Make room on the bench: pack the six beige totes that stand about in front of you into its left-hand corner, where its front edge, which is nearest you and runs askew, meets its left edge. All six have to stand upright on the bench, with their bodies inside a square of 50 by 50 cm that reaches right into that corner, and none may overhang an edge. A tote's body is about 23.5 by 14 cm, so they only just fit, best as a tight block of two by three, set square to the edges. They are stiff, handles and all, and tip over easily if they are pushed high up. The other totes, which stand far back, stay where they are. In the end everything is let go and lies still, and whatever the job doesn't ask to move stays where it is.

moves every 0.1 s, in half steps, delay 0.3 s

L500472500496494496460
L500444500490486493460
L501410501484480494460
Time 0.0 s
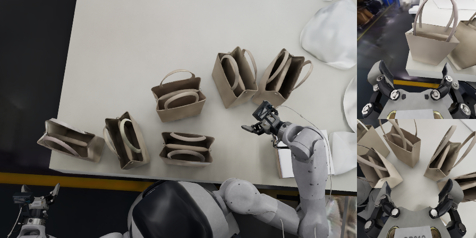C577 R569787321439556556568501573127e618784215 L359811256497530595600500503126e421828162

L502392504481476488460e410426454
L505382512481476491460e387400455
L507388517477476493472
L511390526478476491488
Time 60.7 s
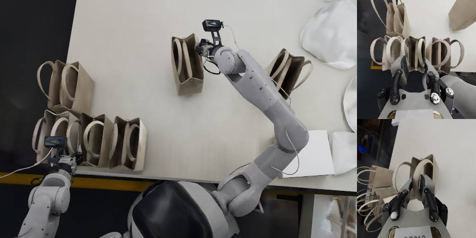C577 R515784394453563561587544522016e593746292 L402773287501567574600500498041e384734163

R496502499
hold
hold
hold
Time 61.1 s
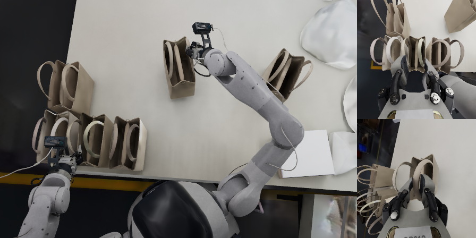C577 R508786392452564560587545522016e590747295 L402773287501567574600500498041e384734163

R497500503e496498502
R483496507500504500490e483490507
R465490512500506500490e464478513
R444486514500508500490e444468517
R427486518500510500490e425462518
R412486518499512499490e408460519
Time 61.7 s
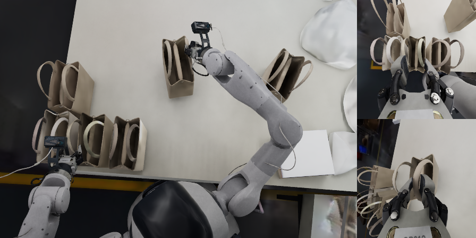C577 R505786393453564561587545520016e587746296 L402773287501567574600500498041e384734163

R397488513500514497490e392462516
R383488505503514497490e380466511
R372492493503512497490e371472503
R366498479503512497490e366480493
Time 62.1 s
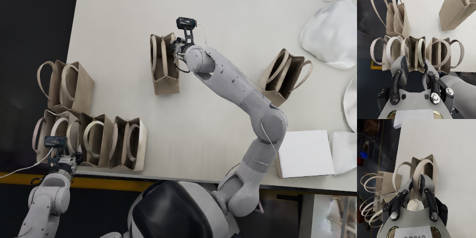C577 R489782396457564564588546513016e572739299 L402773287501567574600500498041e384734163

R361502467503512497490e365490484
R356508452503508497490e367500475
R361514440503506497490e374508467
R371520431503506497490e386514463
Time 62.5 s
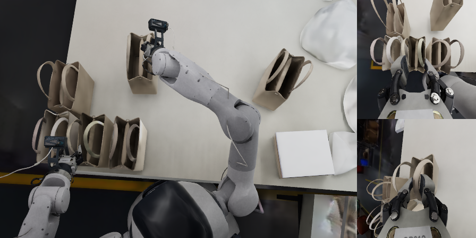C577 R462781392464564568589546504016e546733299 L402773287501567574600500498041e384734163

R384522426e400518459
R398522428e416520459
R420518437e433518464
R445514454e453516471
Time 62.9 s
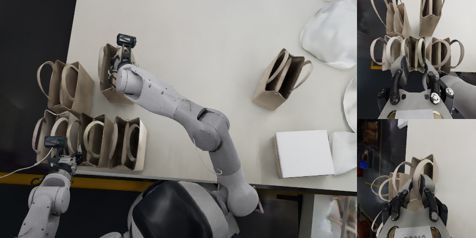C577 R434784378467564569589545500016e522735292 L402773287501567574600500498041e384734163

R470506476e472510483
R493500496e488506492
R503496505
R506494508
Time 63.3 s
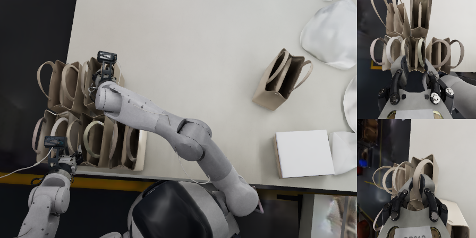C577 R418788365467564569589545500016e510738286 L402773287501567574600500498041e384734163

R503494505
R503496505
R503496505
R502496504
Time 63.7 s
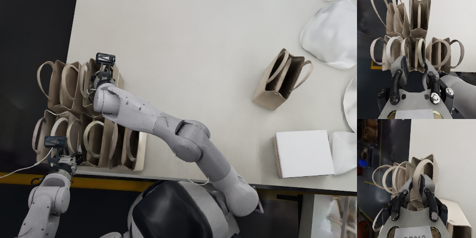C577 R418789365468564570590544500016e508738285 L402773287501567574600500498041e384734163

R502496504
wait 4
R494504492
R489510482
R488512481
R486514477
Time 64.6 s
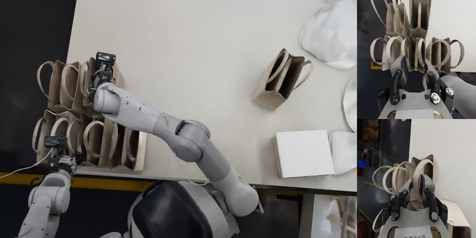C577 R418788365468564570590545500016e508738285 L402773287501567574600500498041e384734163

R486514477500498497490
R489514479
R494514486
R498514496
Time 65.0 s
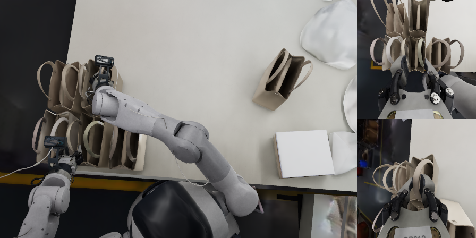C577 R416789363468563571590545500016e507738284 L402773287501567574600500498041e384734163

R500516497
R498518496
R500512497500500500525
R500508497500500500525e505504510
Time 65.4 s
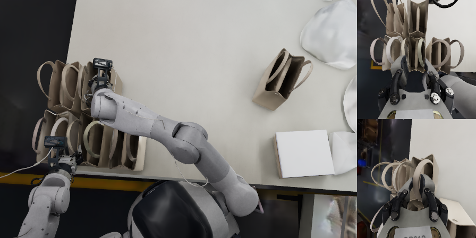C577 R415791361468563571590544501016e507739284 L402773287501567574600500498041e384734163

R501508496499500499521e505504510
R500514492496500499505
R500514494
R501512496
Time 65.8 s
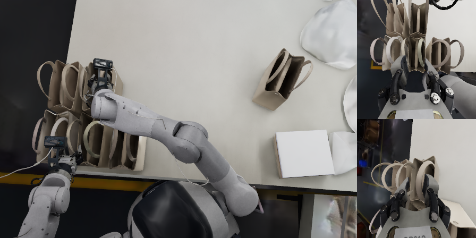C577 R415791361468562572590544502036e507739284 L402773287501567574600500498041e384734163

R501510496
R505496497
R510482498
R513470501
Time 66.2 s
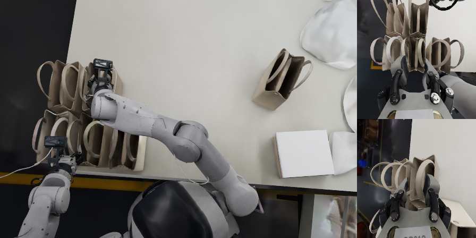C577 R415792361468563571590544501039e507739285 L402773287501567574600500498041e384734163

R513468501
R511474499
R511474499
R513472501
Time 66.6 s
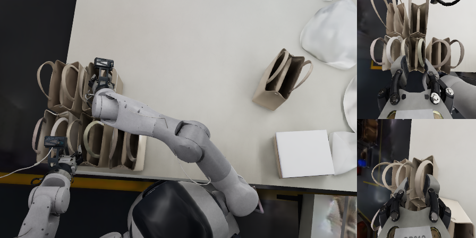C577 R417789361468564570590544501039e509737284 L402773287501567574600500498041e384734163

R513470501
R514470499
R514470499
R513470501
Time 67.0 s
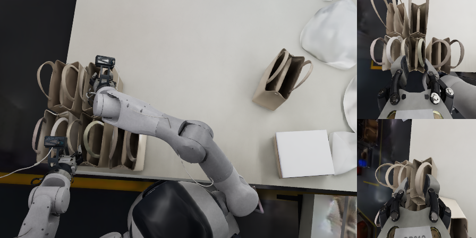C577 R419784361468564570590544501039e511734284 L402773287501567574600500498041e384734163

R507480501
R503490500
hold
hold
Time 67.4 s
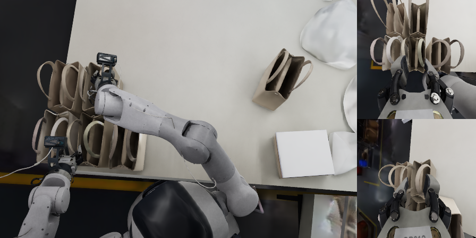C577 R422779361468564570590544501039e514731283 L402773287501567574600500498041e384734163

R510494507e507496501
R541484529500502497500e523484502
R587472559503506494500e541472502
R632460583502510491500e562460499
R675456589497514489500e579452496
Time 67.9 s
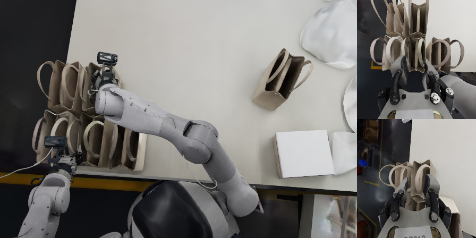C577 R424778361469564570590543501039e516730283 L402773287501567574600500498041e384734163

R709458585491516489500e590450489
R732466570485520492500e601452483
R741480546480520495500e605458478
R732494519477520498500e602466473
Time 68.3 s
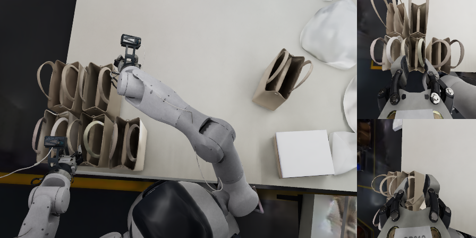C577 R451772376477568570593537494039e528722283 L402773287501567574600500498041e384734163

R712508496475518501500e595474472
R673516480475514504500e579484474
R629518476479510505500e561490480
R575512482487506502500e536496487
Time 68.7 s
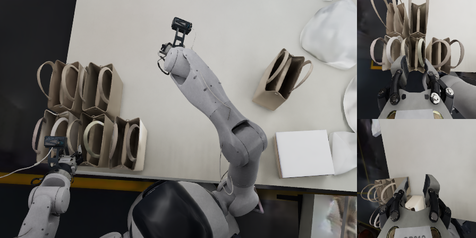C577 R497770383487579560592532477039e547715279 L402773287501567574600500498041e384734163

R531504493494504500500e515498495
R505500497
hold
hold
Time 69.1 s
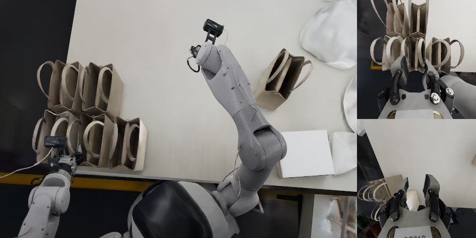C577 R519773379489585551589531468039e559713275 L402773287501567574600500498041e384734163

hold
R520490510503500503500e511500499
R578472532509504505500e535502497
R662456553513510506500e565508491
R733454555516516506500e589516488
R780474538512518505500e604526483
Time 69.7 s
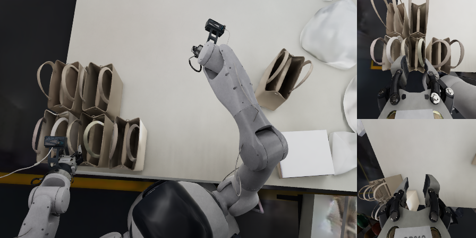C577 R522772380488585551589532468039e561713275 L402773287501567574600500498041e384734163

R796508504506516503500e607536483
R787544472499512499500e601542480
R746568449491510498500e587544481
R685572446490508499500e566540486
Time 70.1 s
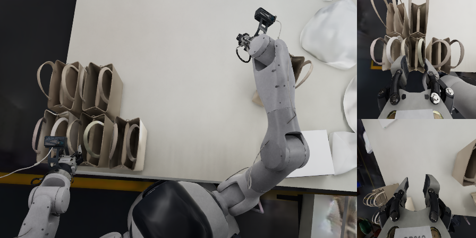C577 R569765389490580560586538464039e578717273 L402773287501567574600500498041e384734163

R611550460493504499500e539526489
R547520480e515510495
R510502495
hold
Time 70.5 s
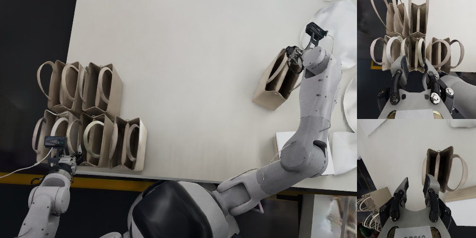C577 R612778380494583556584534458039e593725270 L402773287501567574600500498041e384734163

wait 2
R497510503
R493520505
R490528505
R489532503
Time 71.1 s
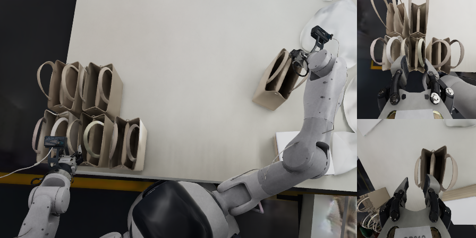C577 R616779379494583555584534458039e595726269 L402773287501567574600500498041e384734163

R489532503
R490532502
R490530502
R493524502
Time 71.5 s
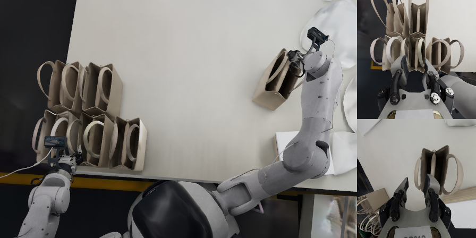C577 R614784380495583556584534458039e596726269 L402773287501567574600500498041e384734163

R493522502
R493522502
R493522502
R493516502
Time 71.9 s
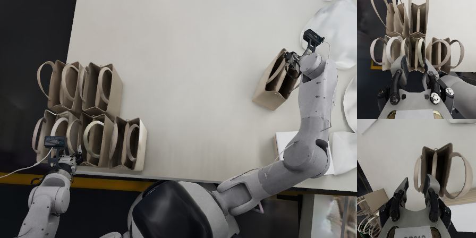C577 R613789381495583556584534458039e596727270 L402773287501567574600500498041e384734163

R494514500
R493514502
R496512502
R497506500499500501461
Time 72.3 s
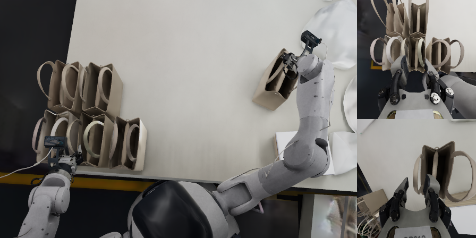C577 R612792381495583556584534458039e596728270 L402773287501567574600500498041e384734163

R497502500499500501461
R499502501500500500473
R500502500500500500486
R500502500500500500487
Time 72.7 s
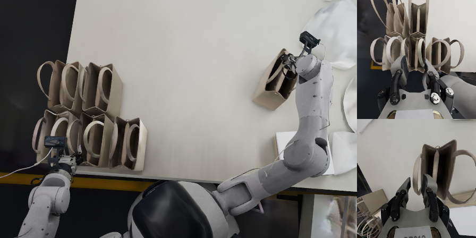C577 R611793381494583555584534458021e597728271 L402773287501567574600500498041e384734163

R500502500500500500487
R500494500
R500488500
R500476500
R499466501
R500464506
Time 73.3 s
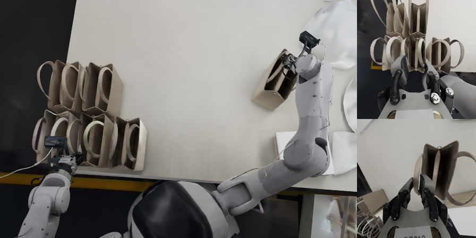C577 R611793381494583555584534458014e596728271 L402773287501567574600500498041e384734163

R500476506
R500488503
R499490501
R499490501
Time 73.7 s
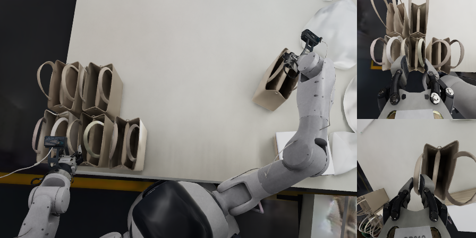C577 R611789381494584555584534458014e596727271 L402773287501567574600500498041e384734163

R499490501
R499492501
R499494501
R499496501
hold
